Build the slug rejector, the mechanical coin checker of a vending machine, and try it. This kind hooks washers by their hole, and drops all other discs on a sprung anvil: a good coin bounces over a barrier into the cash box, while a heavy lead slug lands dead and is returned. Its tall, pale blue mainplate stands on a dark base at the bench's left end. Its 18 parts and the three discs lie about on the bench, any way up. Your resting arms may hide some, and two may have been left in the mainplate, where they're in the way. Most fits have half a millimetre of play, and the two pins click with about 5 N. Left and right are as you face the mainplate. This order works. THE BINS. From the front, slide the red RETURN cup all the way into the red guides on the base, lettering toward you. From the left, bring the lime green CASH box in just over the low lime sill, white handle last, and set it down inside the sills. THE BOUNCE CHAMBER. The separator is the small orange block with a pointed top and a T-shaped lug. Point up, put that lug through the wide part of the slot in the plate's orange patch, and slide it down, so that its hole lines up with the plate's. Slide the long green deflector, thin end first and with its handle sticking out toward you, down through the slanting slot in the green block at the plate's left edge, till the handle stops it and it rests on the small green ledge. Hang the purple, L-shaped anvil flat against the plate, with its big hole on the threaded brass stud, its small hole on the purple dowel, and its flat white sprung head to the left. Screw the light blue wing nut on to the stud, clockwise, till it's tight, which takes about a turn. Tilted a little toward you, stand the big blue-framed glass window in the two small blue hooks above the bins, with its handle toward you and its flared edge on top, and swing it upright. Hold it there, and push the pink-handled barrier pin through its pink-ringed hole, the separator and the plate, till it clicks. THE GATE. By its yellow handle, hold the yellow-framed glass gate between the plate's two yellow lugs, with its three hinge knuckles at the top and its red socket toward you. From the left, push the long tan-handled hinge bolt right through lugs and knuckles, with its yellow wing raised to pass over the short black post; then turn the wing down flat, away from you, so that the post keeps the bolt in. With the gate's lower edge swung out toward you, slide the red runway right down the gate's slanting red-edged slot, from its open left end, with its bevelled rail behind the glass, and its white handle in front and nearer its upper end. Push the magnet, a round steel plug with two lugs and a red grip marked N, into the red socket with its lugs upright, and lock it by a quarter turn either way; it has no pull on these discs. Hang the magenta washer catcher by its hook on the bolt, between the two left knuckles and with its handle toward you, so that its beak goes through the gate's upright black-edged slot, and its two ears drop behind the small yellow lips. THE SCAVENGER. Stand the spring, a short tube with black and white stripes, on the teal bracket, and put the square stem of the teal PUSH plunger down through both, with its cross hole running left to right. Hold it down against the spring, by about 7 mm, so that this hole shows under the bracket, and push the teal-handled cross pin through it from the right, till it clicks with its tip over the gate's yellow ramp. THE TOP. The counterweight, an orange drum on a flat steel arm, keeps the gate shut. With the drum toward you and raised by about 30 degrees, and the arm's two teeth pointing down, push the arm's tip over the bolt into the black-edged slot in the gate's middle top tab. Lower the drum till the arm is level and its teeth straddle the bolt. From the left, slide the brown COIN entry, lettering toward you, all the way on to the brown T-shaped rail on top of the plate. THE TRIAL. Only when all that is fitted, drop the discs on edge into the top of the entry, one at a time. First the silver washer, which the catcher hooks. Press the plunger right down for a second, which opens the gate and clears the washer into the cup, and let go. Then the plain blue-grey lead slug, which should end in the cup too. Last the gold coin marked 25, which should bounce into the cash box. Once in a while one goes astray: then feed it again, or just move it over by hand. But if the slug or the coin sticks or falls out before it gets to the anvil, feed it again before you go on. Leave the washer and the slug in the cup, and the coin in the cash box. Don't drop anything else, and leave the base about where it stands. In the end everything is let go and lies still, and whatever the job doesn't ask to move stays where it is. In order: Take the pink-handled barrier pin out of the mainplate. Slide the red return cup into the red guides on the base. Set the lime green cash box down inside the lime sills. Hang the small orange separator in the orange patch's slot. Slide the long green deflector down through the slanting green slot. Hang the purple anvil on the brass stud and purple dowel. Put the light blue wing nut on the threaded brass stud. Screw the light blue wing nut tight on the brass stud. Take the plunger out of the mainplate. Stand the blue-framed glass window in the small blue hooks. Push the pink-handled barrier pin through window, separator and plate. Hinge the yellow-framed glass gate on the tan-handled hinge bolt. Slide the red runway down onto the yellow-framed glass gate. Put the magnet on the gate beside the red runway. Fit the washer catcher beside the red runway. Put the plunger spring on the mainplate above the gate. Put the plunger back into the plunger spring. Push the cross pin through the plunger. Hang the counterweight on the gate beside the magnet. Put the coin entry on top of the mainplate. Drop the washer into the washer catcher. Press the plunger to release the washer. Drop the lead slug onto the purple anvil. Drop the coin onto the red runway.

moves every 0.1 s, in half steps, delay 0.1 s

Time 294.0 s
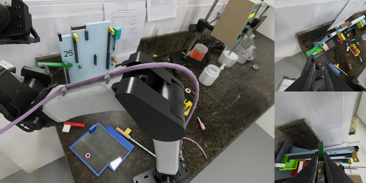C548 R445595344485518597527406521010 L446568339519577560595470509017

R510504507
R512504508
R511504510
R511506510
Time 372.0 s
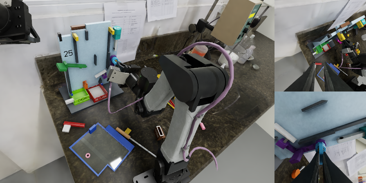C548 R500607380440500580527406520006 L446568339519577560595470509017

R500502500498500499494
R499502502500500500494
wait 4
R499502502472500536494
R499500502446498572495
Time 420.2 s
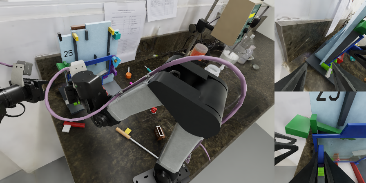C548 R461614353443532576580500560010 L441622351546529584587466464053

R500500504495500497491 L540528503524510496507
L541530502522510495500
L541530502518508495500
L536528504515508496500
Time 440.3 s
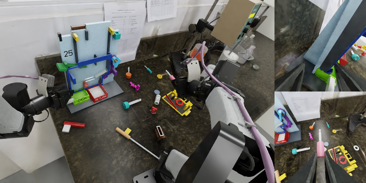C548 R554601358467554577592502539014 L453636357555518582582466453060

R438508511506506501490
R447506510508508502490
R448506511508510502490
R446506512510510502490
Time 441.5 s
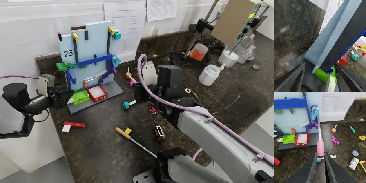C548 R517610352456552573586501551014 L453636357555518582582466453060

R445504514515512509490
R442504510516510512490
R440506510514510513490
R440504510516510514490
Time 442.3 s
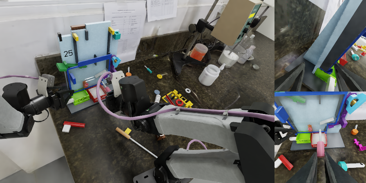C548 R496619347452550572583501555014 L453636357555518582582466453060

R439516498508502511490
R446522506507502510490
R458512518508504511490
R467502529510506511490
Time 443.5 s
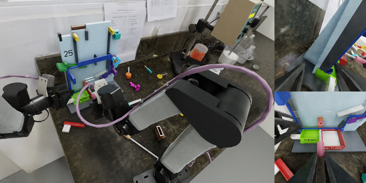C548 R483633347450554568580499559014 L453636357555518582582466453060

R492490518506506507490
R494486517507506508490
R494484517507506508490
R495486515507506508490
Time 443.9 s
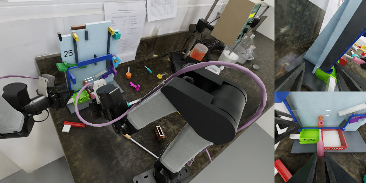C548 R483634347450554568580499559014 L453636357555518582582466453060

R495486515507506508490
R495486515507506508490
R495486515506506507490
R497488512506506507490
R498490508504504506490
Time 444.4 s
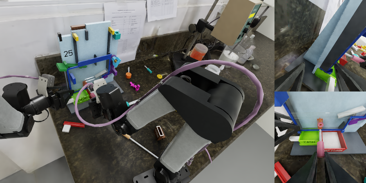C548 R482633349450551570581500558014 L453636357555518582582466453060

R500496504
hold
R503504499
R504506497
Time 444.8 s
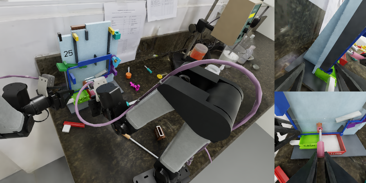C548 R482632350450549571582501557014 L453636357555518582582466453060

R504506497
R504506497
R504504497
R504504497
R504504497
R504504497
R504504497
R503504499
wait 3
R496502500501496498490
R492502503501492498490
R493504506501492498490
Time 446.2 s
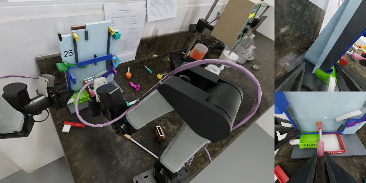C548 R482633349450550570581500558014 L453636357555518582582466453060

R496504509500494500490
R496498509
R494492508
R492490507
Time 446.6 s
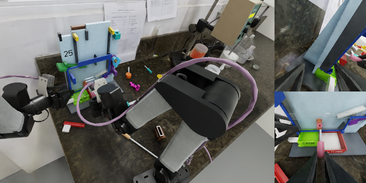C548 R482634350449551569581501559014 L453636357555518582582466453060

R492490507
R492490507
R492490507
R493490506
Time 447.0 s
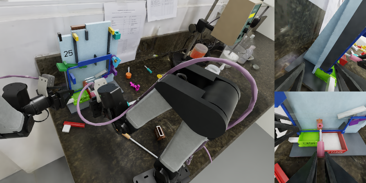C548 R482634350449551569580501559014 L453636357555518582582466453060

R495492506
R496492505
R496494503
hold
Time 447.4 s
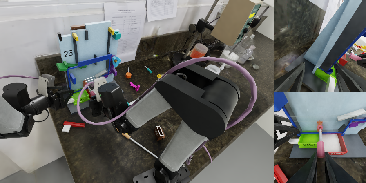C548 R481633350448550569580500560014 L453636357555518582582466453060

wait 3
R496500503
R495498506
R496500505
hold
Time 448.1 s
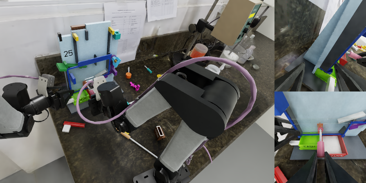C548 R481632351448549569580501560014 L453636357555518582582466453060

hold
hold
R498504504
R497504505
R498504504
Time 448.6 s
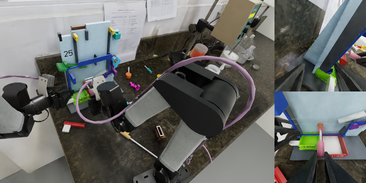C548 R480633351448550569580501560014 L453636357555518582582466453060

hold
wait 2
R497500505
R493500510
R490498511
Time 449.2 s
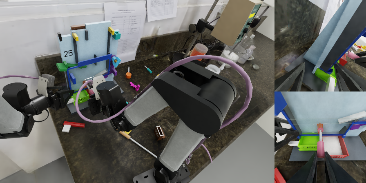C548 R480633352448550569580501560014 L453636357555518582582466453060

R490500511
R490500511
R490500511
R490500511
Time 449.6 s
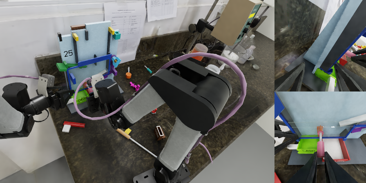C548 R478633354448550570580501559014 L453636357555518582582466453060

R490500511
R492500512
R491500514
R491498515
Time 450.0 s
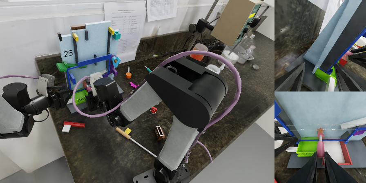C548 R477633356448550569580501560014 L453636357555518582582466453060

R491500514
R492496512
R492494512503500499490
R491490515
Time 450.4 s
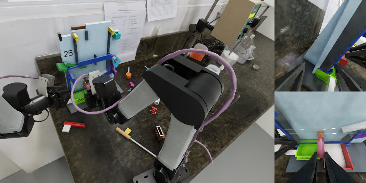C548 R475633357448550569580500560014 L453636357555518582582466453060

R487488518504500502490
R488488516
R489482515506502507490
R490478513506502507490
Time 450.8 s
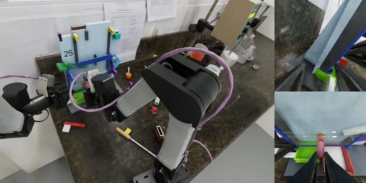C548 R474633359448550569580500560014 L453636357555518582582466453060

R490476513507502508490
R490476513507502508490
R491476514507502508490
R490476513507502508490
R490476513507502508490
R490476513507502508490
R490476513507502508490
R491476514506502507490
R490476513507502508490
R497488507503500504516
R502500501500500500516
R502500501500500500514
R508516493
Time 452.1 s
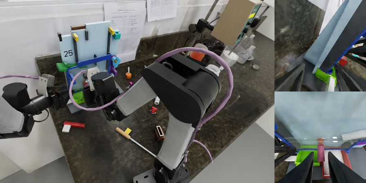C548 R473630361447546571580501560029 L453636357555518582582466453060

R518518480493500492500
R525516470491500491500
R534514461490500489500
R540512452490498489500
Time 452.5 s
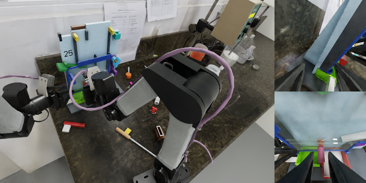C548 R474629360447547571580501560029 L453636357555518582582466453060

R547516447487496485500
R550526440482494483500
R559538430476488476500
R565548422470484470500
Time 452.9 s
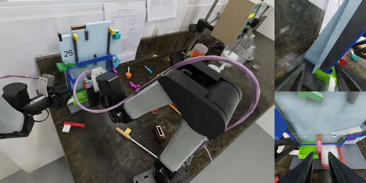C548 R479626355447549569579500561029 L453636357555518582582466453060

R576558414465480466500
R585564412462478464500
R592568408461478462505
R591568404458476463505
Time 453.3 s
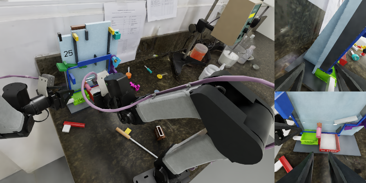C548 R488627347447560560574499567031 L453636357555518582582466453060

R591566399458476463505
R592566397458474463500
R592566393456474462500
R593566391455474464500
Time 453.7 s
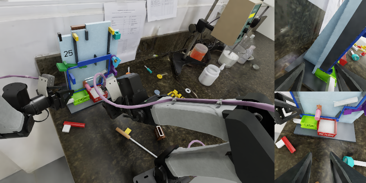C548 R498629340450572548568498573036 L453636357555518582582466453060

R595564388453472463505
R595558386455472464505
R592554384454470465500
R582546391457472469500
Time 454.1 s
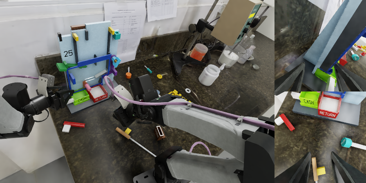C548 R511633331458584534561499579040 L453636357555518582582466453060

R567538403461476475500
R556530414465478479500
R549522424470482484500
R544518430472484485500
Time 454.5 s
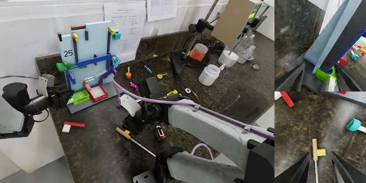C548 R519636324464591522555502583040 L453636357555518582582466453060

R538516434475486488500
R529514438476488489500
R527512442477492492500
R526512448479494492500
